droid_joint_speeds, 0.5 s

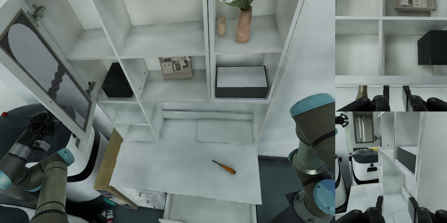R joints -2 -104 115 -29 -61 10, 261 -542 588, 53 81 -27, 84 -55 0, 40. L joints 111 -94 119 -206 -139 -90, 492 564 778, 89 -46 0, 0 0 -100, 22. Camera -129 45 1388, 61 5 -79, -16 -97 -18

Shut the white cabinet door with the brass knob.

[0.00, 0.00, 0.00, 0.00, 0.00, 0.00, 0.54, -0.20, -0.13, 0.12, 0.02, 0.23, 0.00, 0.75]
